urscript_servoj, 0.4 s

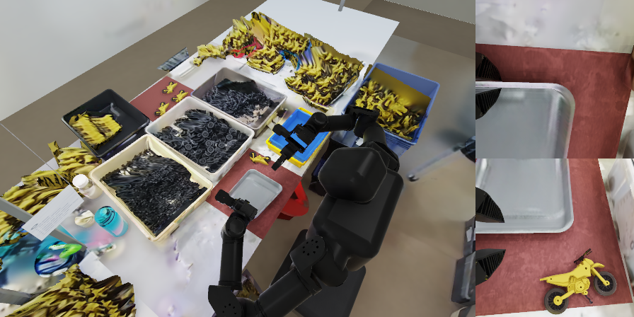R joints 153 -113 -153 -133 -154 34 -70, 347 -148 95, 26 40 -88, -2 -91 -42, 31. L joints -45 58 -55 -126 143 28 76, 374 124 19, 24 -24 -94, 2 -97 25, 7. Camera 116 506 1132, 33 -46 -82, -82 -58 0
servoj([2.6764, -1.9805, -2.6692, -2.3248, -2.6965, 0.5901, -1.2150]) # right
rq_move(172) # right
servoj([-0.7843, 1.0175, -0.9574, -2.1927, 2.4986, 0.4938, 1.3225]) # left
rq_move(235) # left

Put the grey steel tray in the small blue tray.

servoj([2.6468, -2.0224, -2.6314, -2.3241, -2.6849, 0.5691, -1.2441]) # right
rq_move(170) # right
servoj([-0.8196, 1.0468, -0.9804, -2.2143, 2.5298, 0.4802, 1.3089]) # left
rq_move(191) # left
